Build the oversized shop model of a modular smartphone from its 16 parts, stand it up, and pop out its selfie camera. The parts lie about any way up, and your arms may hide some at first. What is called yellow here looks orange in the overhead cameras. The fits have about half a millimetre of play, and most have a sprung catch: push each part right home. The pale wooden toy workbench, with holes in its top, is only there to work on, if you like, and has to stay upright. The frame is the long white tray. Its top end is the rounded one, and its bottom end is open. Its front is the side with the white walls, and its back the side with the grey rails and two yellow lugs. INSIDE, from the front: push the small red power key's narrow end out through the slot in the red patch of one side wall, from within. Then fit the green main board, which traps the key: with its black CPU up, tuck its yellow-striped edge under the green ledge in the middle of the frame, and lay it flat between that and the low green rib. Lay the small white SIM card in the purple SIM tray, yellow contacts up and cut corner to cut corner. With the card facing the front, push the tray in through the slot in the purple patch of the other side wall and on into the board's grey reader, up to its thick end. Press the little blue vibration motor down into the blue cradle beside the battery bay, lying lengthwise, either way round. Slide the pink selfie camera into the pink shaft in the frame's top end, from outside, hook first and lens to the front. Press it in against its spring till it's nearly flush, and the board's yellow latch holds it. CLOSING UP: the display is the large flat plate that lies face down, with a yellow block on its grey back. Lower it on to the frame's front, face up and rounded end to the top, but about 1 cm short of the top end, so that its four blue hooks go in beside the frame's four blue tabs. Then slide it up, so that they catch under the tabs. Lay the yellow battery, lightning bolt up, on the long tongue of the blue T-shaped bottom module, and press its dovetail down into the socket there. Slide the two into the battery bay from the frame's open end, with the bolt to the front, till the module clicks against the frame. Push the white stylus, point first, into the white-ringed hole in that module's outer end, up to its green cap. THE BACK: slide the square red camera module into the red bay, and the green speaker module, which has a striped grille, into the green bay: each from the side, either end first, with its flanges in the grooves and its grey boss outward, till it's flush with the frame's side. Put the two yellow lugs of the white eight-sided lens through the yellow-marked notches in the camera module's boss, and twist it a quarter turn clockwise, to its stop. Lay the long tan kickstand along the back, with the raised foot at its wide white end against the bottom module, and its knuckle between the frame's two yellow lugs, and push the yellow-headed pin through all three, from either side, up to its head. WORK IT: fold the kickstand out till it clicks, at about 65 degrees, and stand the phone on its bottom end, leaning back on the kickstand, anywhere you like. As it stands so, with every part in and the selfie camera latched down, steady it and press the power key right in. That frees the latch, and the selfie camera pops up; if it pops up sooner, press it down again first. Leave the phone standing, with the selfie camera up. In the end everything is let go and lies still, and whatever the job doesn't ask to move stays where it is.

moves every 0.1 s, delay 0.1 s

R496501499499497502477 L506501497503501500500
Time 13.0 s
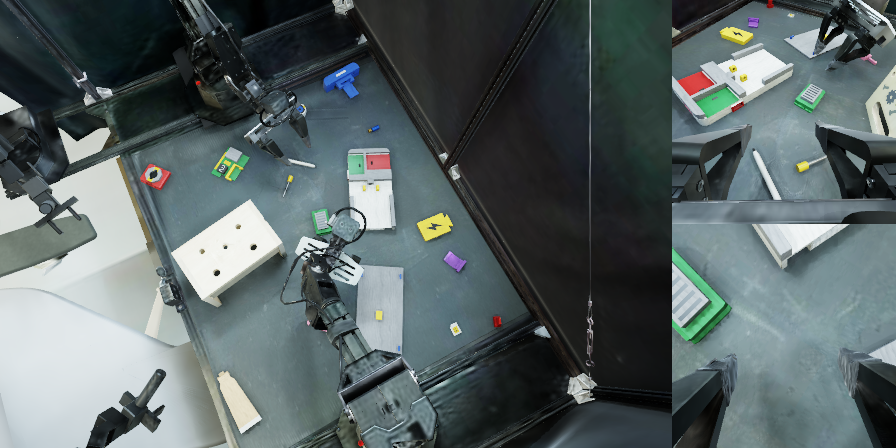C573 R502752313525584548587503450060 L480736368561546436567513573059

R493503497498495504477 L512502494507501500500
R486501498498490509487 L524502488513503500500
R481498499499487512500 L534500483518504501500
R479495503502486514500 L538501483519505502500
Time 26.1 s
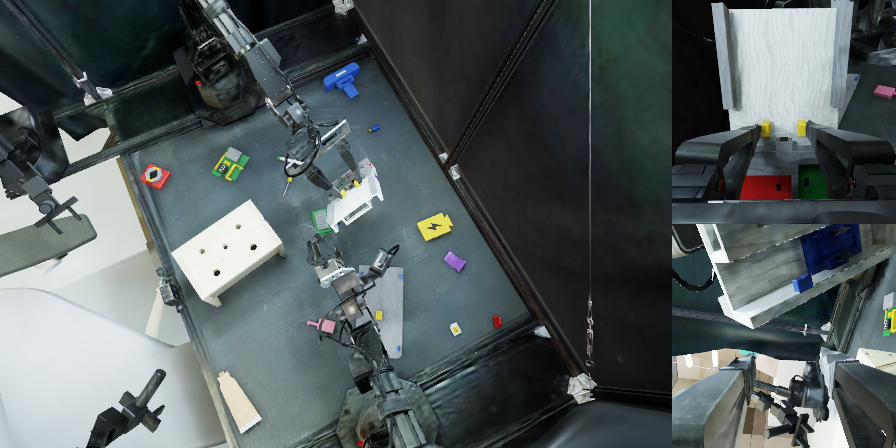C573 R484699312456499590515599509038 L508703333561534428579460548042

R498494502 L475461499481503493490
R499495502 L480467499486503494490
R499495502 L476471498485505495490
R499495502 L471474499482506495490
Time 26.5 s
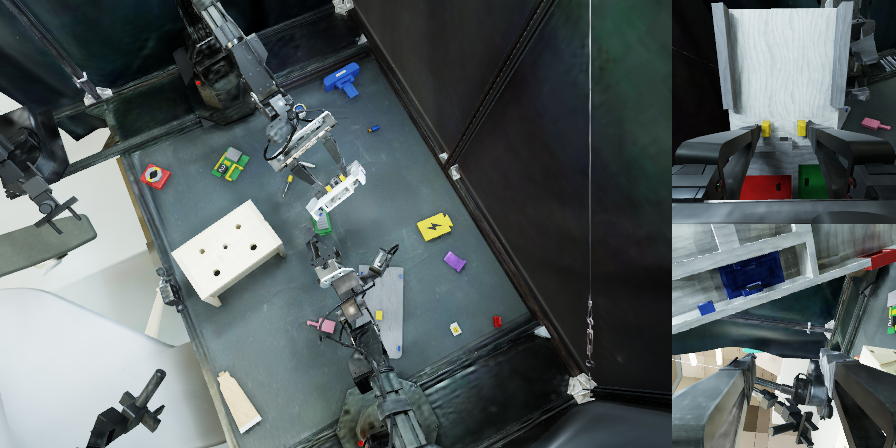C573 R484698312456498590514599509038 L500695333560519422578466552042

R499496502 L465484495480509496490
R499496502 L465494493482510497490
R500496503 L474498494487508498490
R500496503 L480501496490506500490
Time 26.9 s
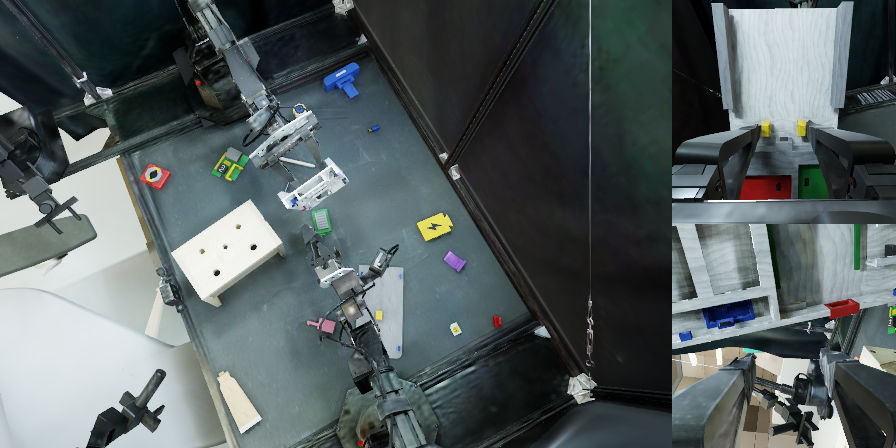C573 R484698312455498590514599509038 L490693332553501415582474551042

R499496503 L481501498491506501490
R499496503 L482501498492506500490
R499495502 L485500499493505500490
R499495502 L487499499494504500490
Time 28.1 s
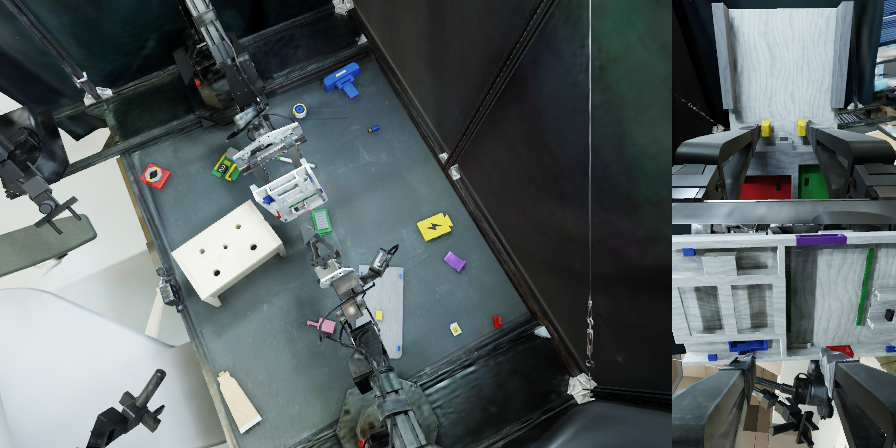C573 R484698312455498589514599509038 L479698331542488410589485544042

R500496503 L498495500
R500496503 L499495500
R499496503 L499494500
R499496503 L499494500
R499496503 L499495500
R499496503 L499495500
R499496503 L499494500
R500496503 L499494500
R500497502 L499495500
R499496503 L499496500
R499496503 L499495500
R498496506 L499494500
R497495509 L499494500
R493494516 L499495500
R491495521 L499495500
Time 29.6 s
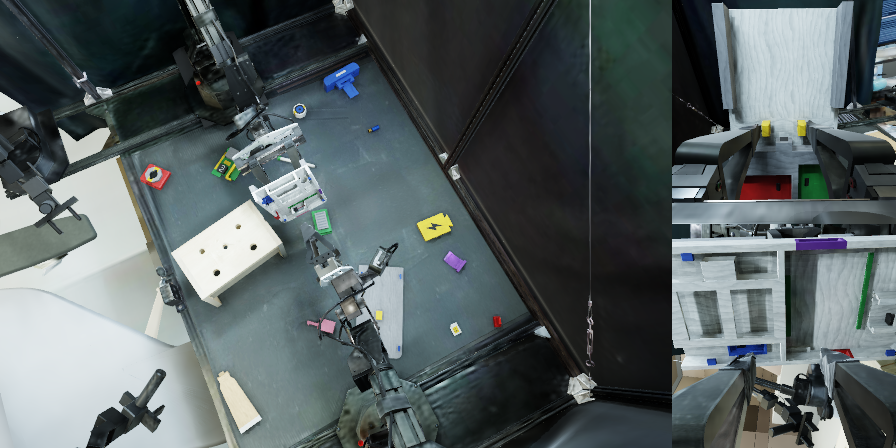C573 R484698313456498590514599509038 L479698331542488410589485543042

R488494522 L499494500
R488494520 L499495500
R489496517502500500500 L499495500
R491495515 L499494500
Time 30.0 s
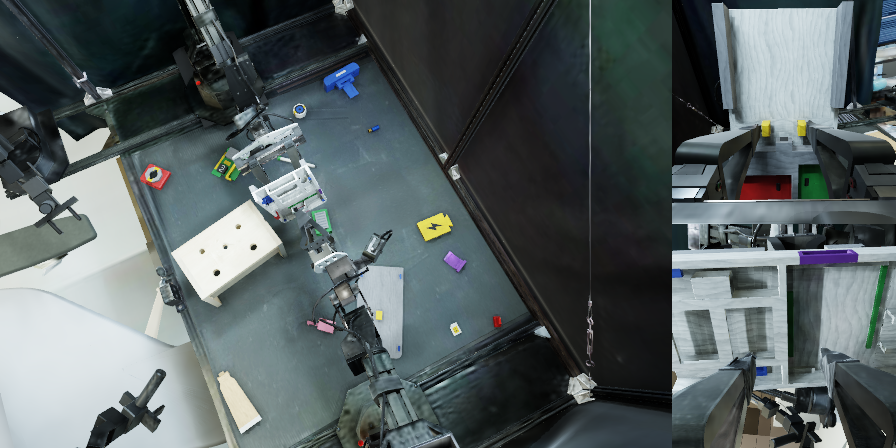C573 R481698319456498590513599509038 L479698331542488410589485543042

R491495512 L499495500
R492495510 L499495500
R493494510 L499494500
R493493510 L499494500
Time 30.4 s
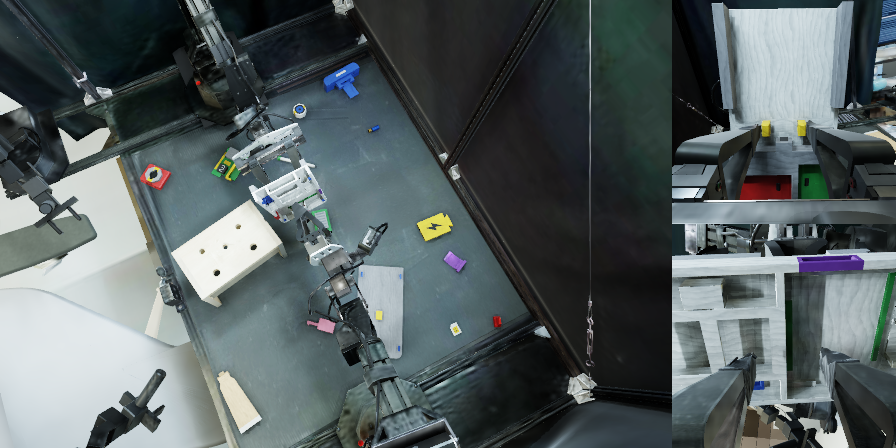C573 R479698323456497590513599509038 L479698331542488410589485543042

R493493509503500501500 L499495500
R493495508 L499495500
R494494506 L499494500
R496494504 L499494500
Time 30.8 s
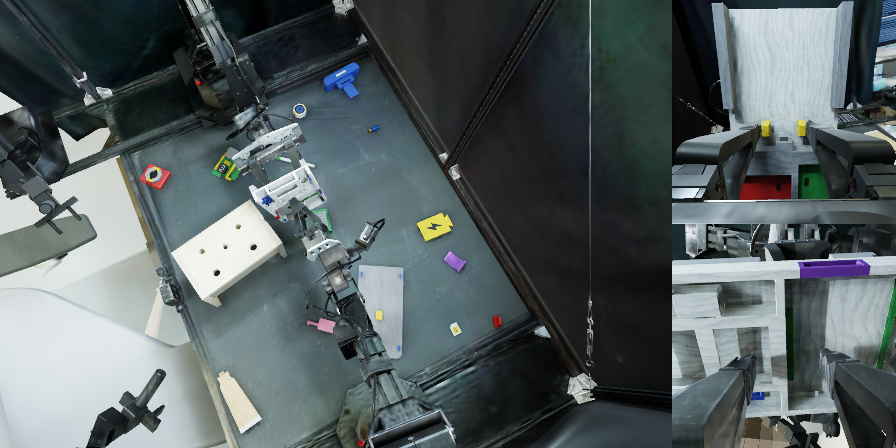C573 R478698325457497590512599510038 L479698331542488410589485543042

R496495503 L499495500
R497495502 L500495501
R497495502 L499494500
R496495502 L499494500
R496495502 L499494500
R497495502 L499494500
R497495502 L499495500
R496495502 L499494500
R496494502 L499494500
R496493502 L499495500
R497494502 L499494500
R496495502 L499494500
R497495502 L499494500
R496495502 L499495500
R496494502 L499495500
R496493502 L499495500
R496495502 L499495500
R497495502 L499494500
R497495502 L499495500
R496495502 L499495500
R496494502 L498495500
R497495502 L499494500
R496495502 L499494500
R497495502 L499495500
R497494503 L499494500
R497494502 L499495500
R496495502 L499494500
R497494502 L499495500
R496493503 L499495500
R495492504 L499495500
R493492504502498499500 L499494500
R493491505503498499500 L499494500
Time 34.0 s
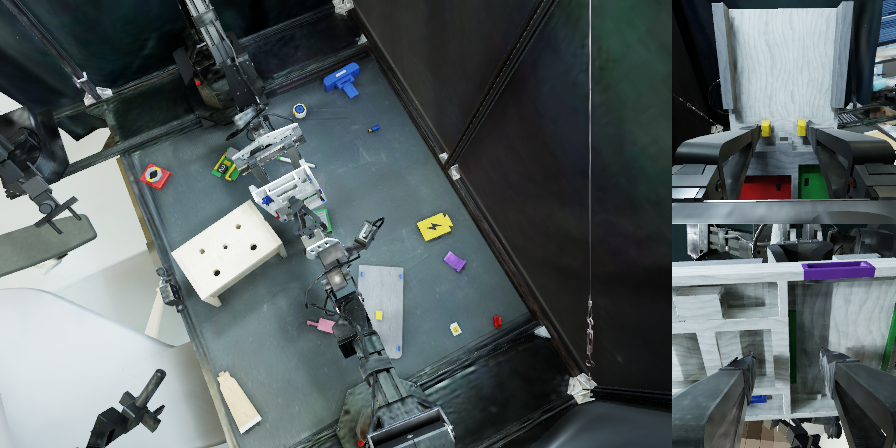C573 R478698326457496590512599510038 L479698331542488410589485543042

R494492505 L499494500
R496493505 L499495500
R496493503 L499494500
R496495502 L499493500
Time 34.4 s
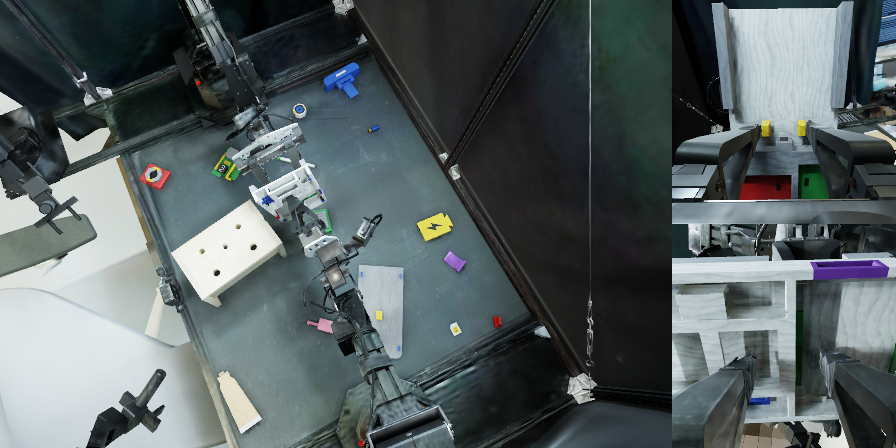C573 R477697326456496590513599511038 L479698331542488410589485543042

R497494503 L499494500
R496494502 L499495500
R497494503 L500495500
R497493502 L500493500
R497493503 L500495500
R497495502 L499495500
R496494502 L499494500
R497494502 L499495500
R497496502 L499494500
R496494502 L499495500
R497495502 L499495500
R497495502 L499494500
R497495502 L499494500
R497495502 L499494500
R497495502 L499494500
R497495502 L499495500
R497495502 L499493500
R497496502 L499494500
R498498502 L500494501
R499498501 L499495500
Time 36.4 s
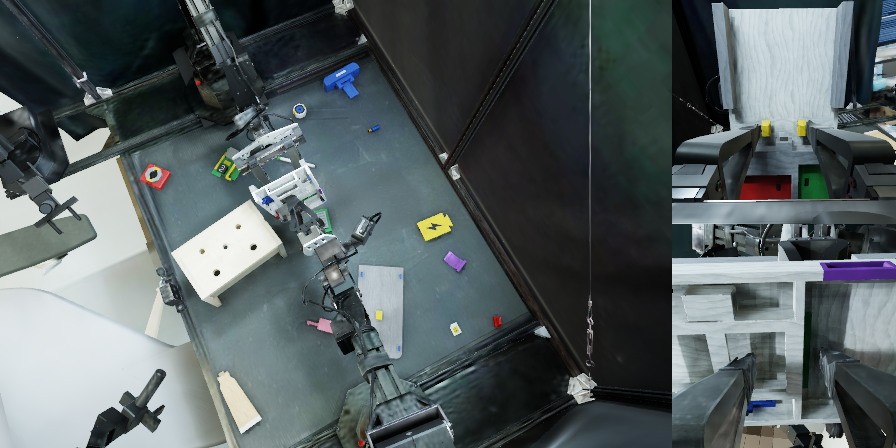C573 R476696327455495589513598512038 L479698331542488410589485543042

R499498500 L499494500
L499494500
R500500499 L499494500
L499495500
R502501499 L499494500
R502502498 L499494500
R502502498 L499495500
R502504498 L499494500
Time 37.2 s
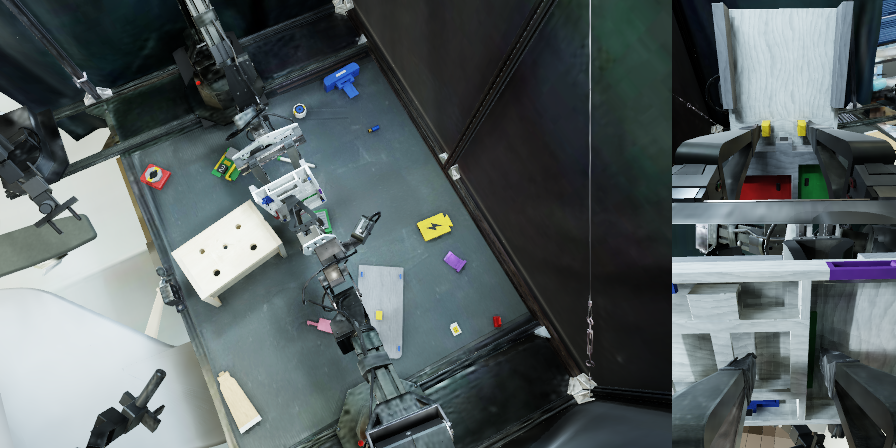C573 R476695327455494589512598513038 L479698331542488410589485543042

R502504498 L499494500
R502503498 L499494500
R502504498 L500494500
R503504498 L500493500
R502504498 L499494501
R502504498 L499494501
R502504499 L500495500
R502504499 L500494500
R502504498 L499494500
R502504498 L500494500
R502504499 L500494500
R503504499 L500494500
R503503499 L499494500
R503504499 L500495500
R502504499 L500494500
R503505498 L500494500
R503505498 L500494500
R503506498 L500494500
R503506498 L500494500
R502506497 L499494501
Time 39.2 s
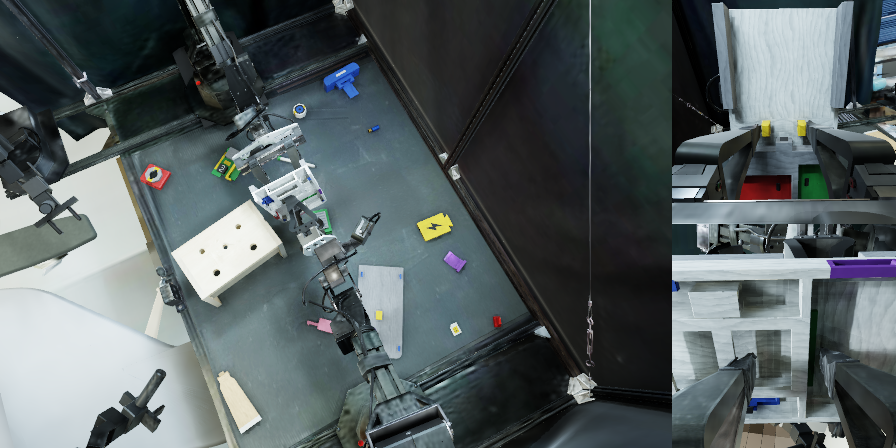C573 R476695326455493589512598514038 L479698331542488410589485543042

R503505498 L500494500
R503505499 L499494501
R503505499 L500494500
R503505499 L500494500
R503505499 L499494500
R503504499 L499494500
R503505499 L500494500
R502505498 L499494500
R503504499 L499494500
R503504499 L499494500
R503505499 L499494500
R503504499 L499494500
R503506499 L499494500
R503504499 L499494500
R503505499 L500494500
R503505499 L499494500
R502504499 L499494500
R503504499 L499494500
R502505498 L499494500
R504505499 L499494500
R503504499 L499494500
R503504499499501499463 L499494500
R502504499499500499463 L499494500
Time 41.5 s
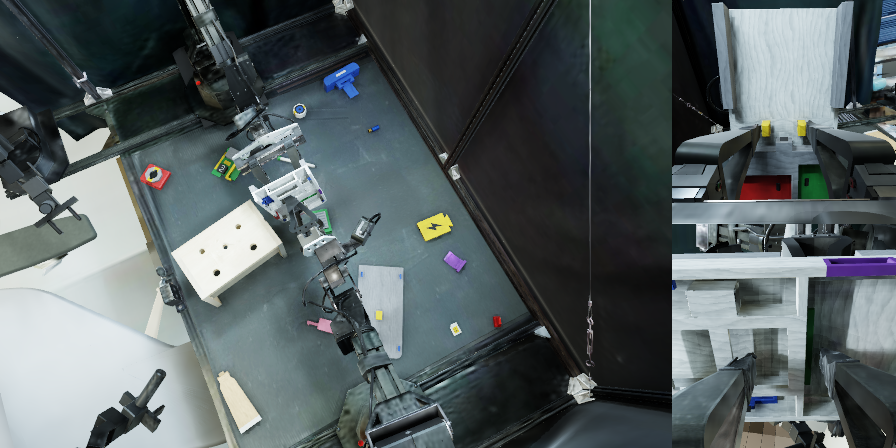C573 R476696326455494589512598513030 L479698331542488410589485543042

R503503498500501500478 L499494500
R503500498500501500487 L500496500
R503500498500500500487 L500497500
R503500498500500500487 L500497500
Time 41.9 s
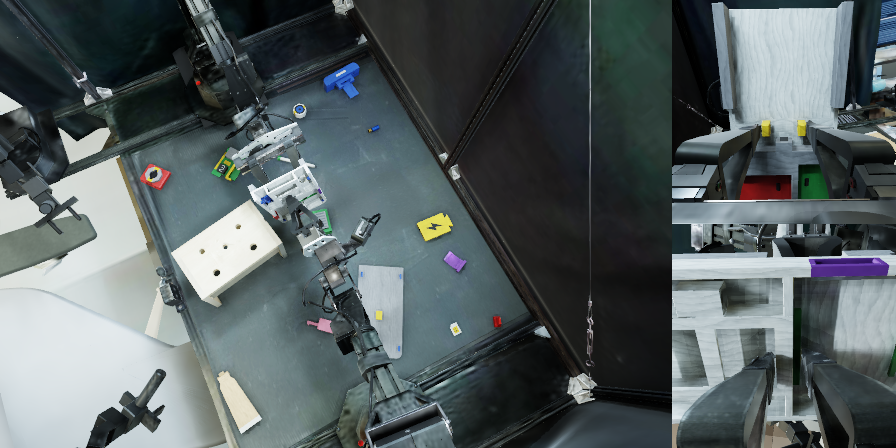C573 R476697326455495589513598512015 L478698331542488410589485543042

R503500498 L500496500
R502501498 L500496500
R502500498 L500496500
R502501498 L500496500
R502501498 L500496500
R503500499 L501496500
R503499498 L500496500
R503501498 L500496500
R502500498 L499497500
R502500498 L500496501
R503500499 L500496500
R503500498 L500496500
R503500498 L500497500
R502501498 L500497500
R502500498 L500497500
R503500499 L500497501
R503500499 L501496501
R502500498 L500496500
R502500498 L500497500
R502500498 L501497501
R502500498 L501496500
R503500498 L500496500
R503500499 L501496501
R503500499 L500497500
R502501498 L501497501
R502500498 L500497500
R503501498 L500496500
R503500499 L500497500
R503500499500501500514 L501497501
R502500498500501500509 L500496500
R503500499500501500506 L500496500
R503500498 L500497500
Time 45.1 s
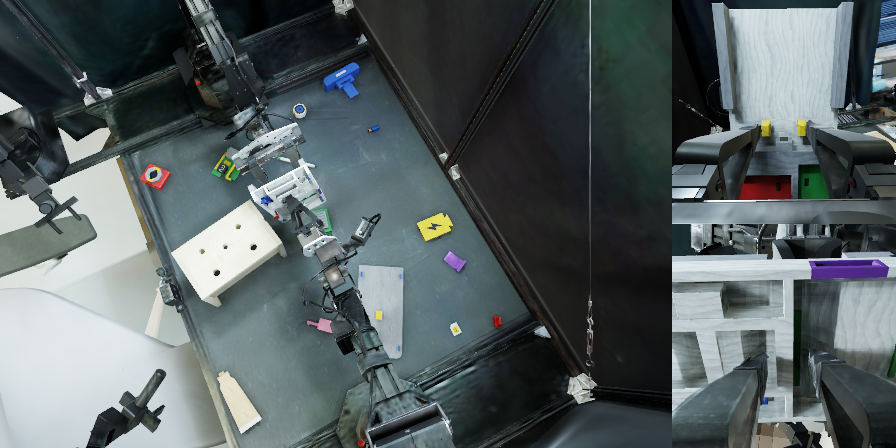C573 R476697326455495589513598512024 L478698330542488410589485543042

R502500498 L500496500
R502500498 L500495500
R502500497 L500496500
R503501496 L500496500
R503501496 L500495500
R503501496 L500496500
R502500496 L500496500
R503501497 L500496501
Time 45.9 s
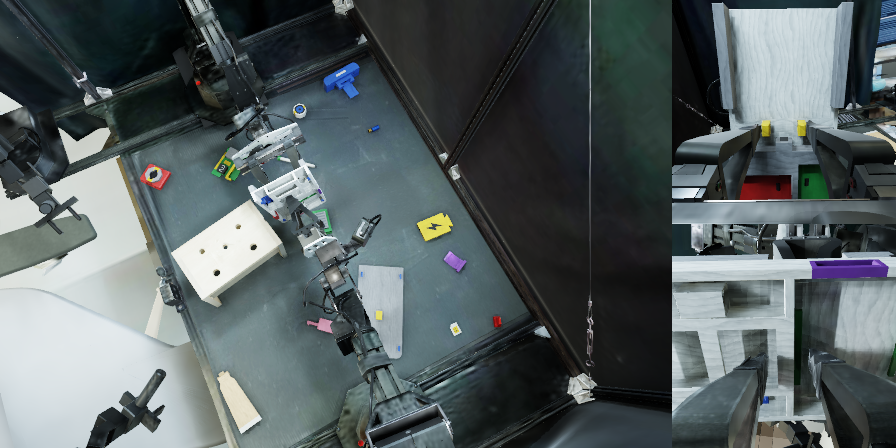C573 R476697326455494589513598512024 L478698330542488410589485543042

R503500497 L500496500
R503501497 L500495500
R503501498 L500496500
R502501498 L500495501
R503501498 L500496501
R503501498 L500496500
R503501498 L500496500
R503501498 L500495501
R502501498 L500496500
R503501498 L501496500
R503501498 L500495500
R503501498 L500495501
R502501498 L500495500
R503501498 L500496500
R503502498 L500495500
R503502498 L501496501
R503501498 L500496500
R503501498500500500477 L500496500
R503501498500500500477 L500496500
R502501498500500500490 L501496500
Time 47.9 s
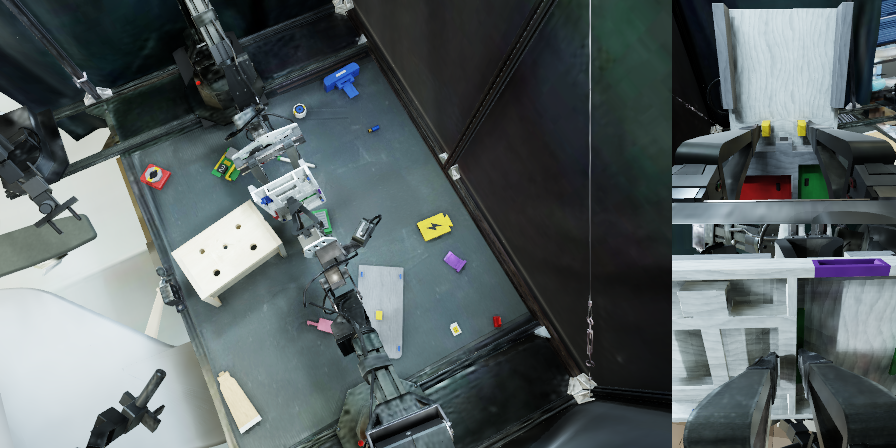C573 R476697326455494589513598513011 L478698330542488410589485543042

R502502498500500500492 L501495500
R502502498500500500492 L500495501
R503501498500500500492 L500495500
R502501498 L501496501
R502502498 L500495500
R502503498 L500496501
R502502498 L501495501
R502501498 L500495501
R502501498 L500495500
R502501498 L501494501
R502502498 L500495501
R502501498 L501496501
R502501498 L500495500
R502502498 L501495501
R502502498 L501496501
R502502498 L501495501
R503501498 L500495500
R502502498 L500495500
R502501498 L501495500
R502502498 L500495500
R503501498 L501494501
R502502498 L501495500
R502501498 L501495501
R502502498 L500495501
R503501498 L501495500
R503502499 L501495501
R502502498 L500495500
R502502498 L500496500
R502501498 L501495500
R502503498 L501496501
R503501498 L500495501
R503501498 L500495500
R502502498 L500495500
R502501498 L500495500
R502501498 L500495500
R502501498 L501496501
R502502498 L501495500
R503502498 L500496500
R501501498 L501495501
R502501498 L501495501
R501501498 L500495500
R502501498 L500495501
R502501498 L501495501
R502501498 L501495501498500499515
R501501498 L500495501498500499515
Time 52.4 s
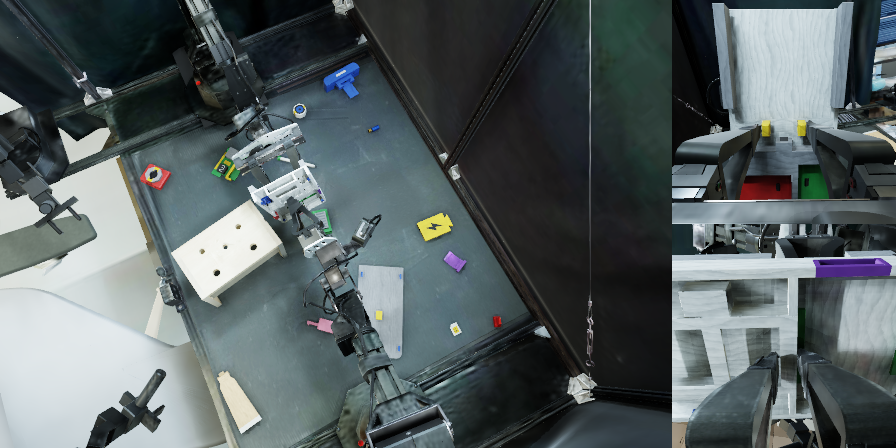C573 R476697326455494589513598513010 L478698330542488410589485543042

R502502498 L500496500498500499513
R502500499 L501497501
R502500499 L501498501
R502500499
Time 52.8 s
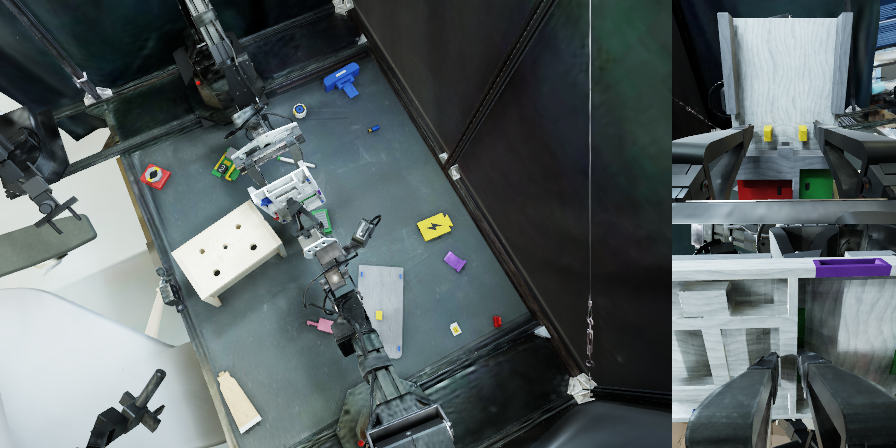C573 R476697325455495589513598513010 L478697330541486410589485543056

R503499499
R502500500 L499499506
R501499499499501500492 L497500512
R497498499494500499492 L491501522
R493496498491500497492 L488502532
R487490497488499496491 L486504529502500502467
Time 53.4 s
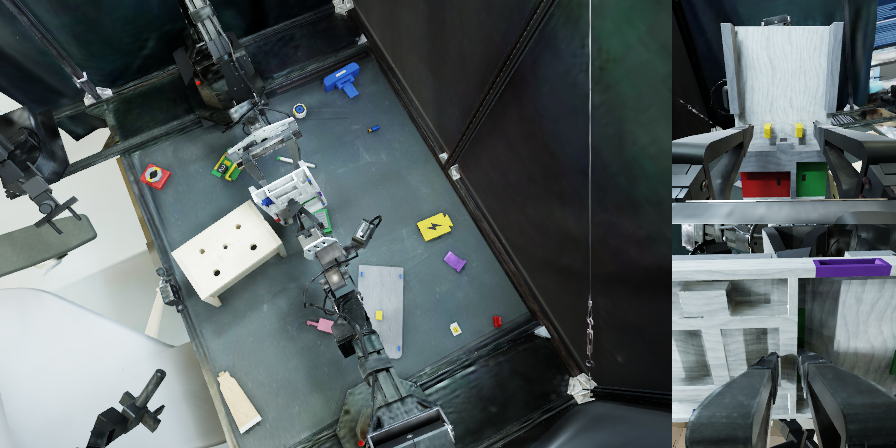C573 R476699325455500589515599507010 L476698335541486410589485543056

R484487496487499496492 L484503523504502505467
R484486496486499497492 L483503512508503508479
R484487496485500496492 L483504505510504510500
R484487496484500496492 L483505501512503511500
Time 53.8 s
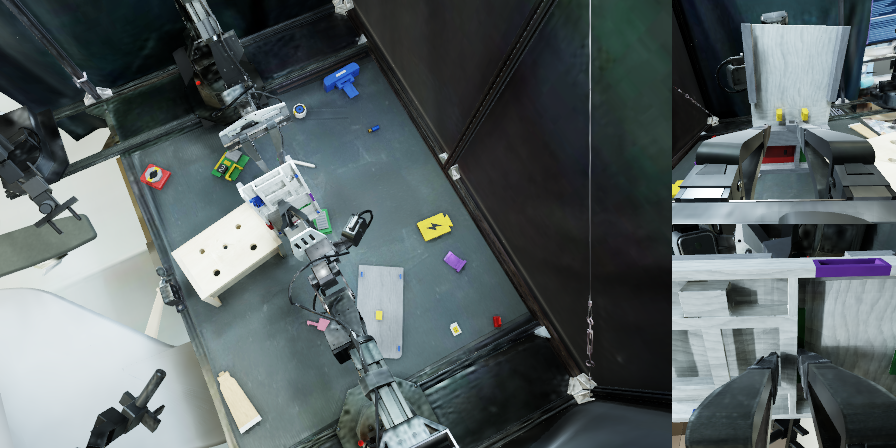C573 R472697324455519587521597490010 L470698342540494408591489540023

R482487495484499496492 L480503498513504511500
R482487494484499496491 L479500496513503510500
R481489493483499495491 L480498496512503509500
R482489494483499494492 L477498495513502510500
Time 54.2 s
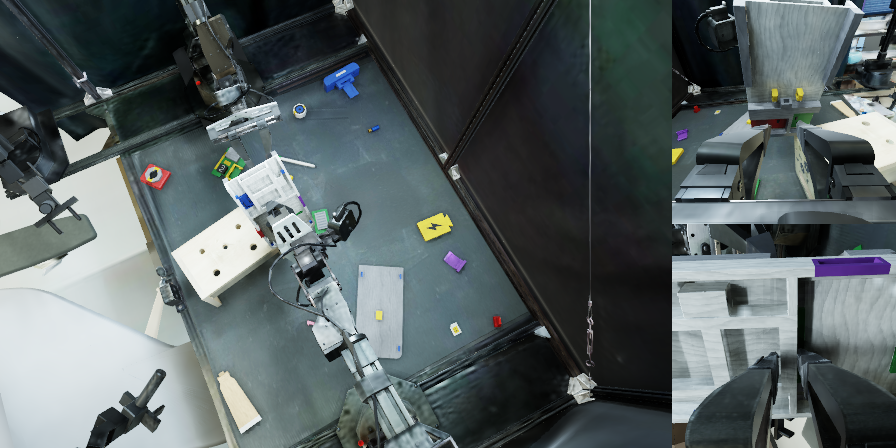C573 R466696322457541580527591468010 L463701342535514408593497535023

R481493494482499493491 L476500496514501511500
R481497495481500493492 L472500495514500511500
R480498494481500493492 L474502496513501510500
R486497496488500496491 L482499497508498505500
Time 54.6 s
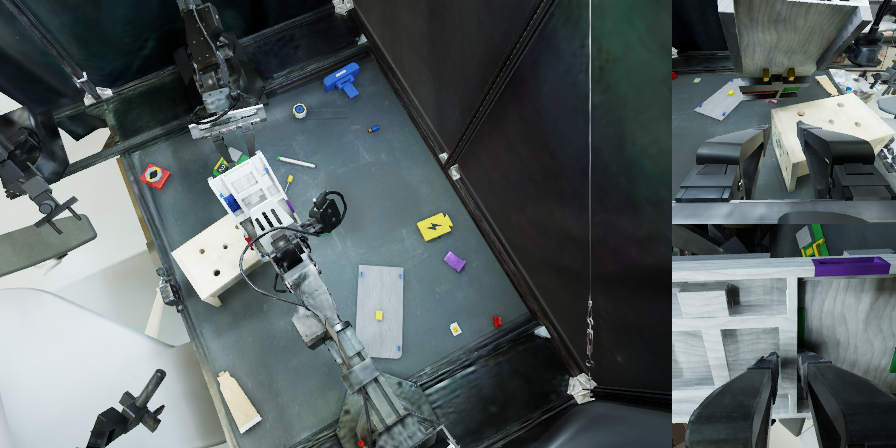C573 R460695319461562568535578449010 L454702341530535411594506534023

R486499496487500496491 L480499496508496503500
R484500496484501495491 L476499495510496501500
R481503494481501493492 L470502494511496499500
R479504492481500492492 L470505495511495500500
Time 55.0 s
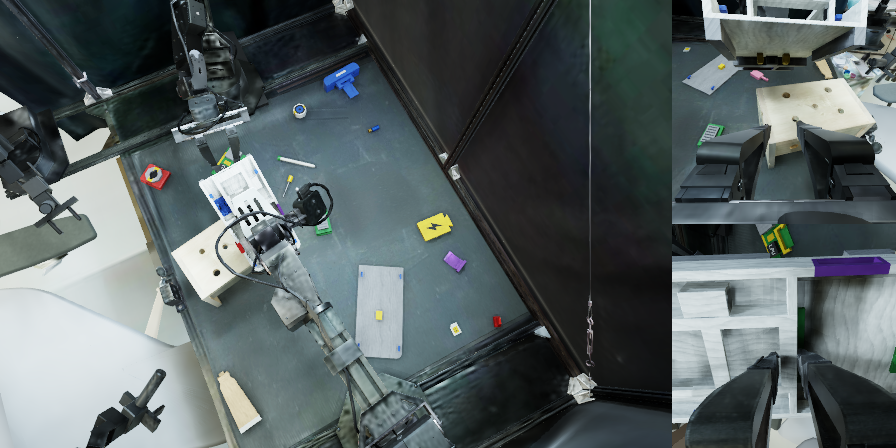C573 R456696318467577555540564435010 L446705341530548418591510540023

R480506493481500491491 L471506495509494498500
R480507492481501491491 L471505495508493496500
R480508492481501491492 L478503495505494495500
R480508492481501491491 L485500496502496495500
